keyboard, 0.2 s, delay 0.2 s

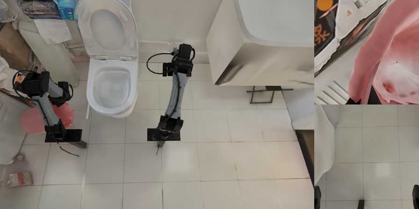R 139 818 538, -1 87 49, 100 0 2, 98. L -693 1190 505, -83 55 7, 41 69 -60, 5. Camera 1505, 5 92 38, 100 -5 0

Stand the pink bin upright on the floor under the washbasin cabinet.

R> a6 r1 s3 i1 L> d12 r58 w3 i9 e1 l2 x5
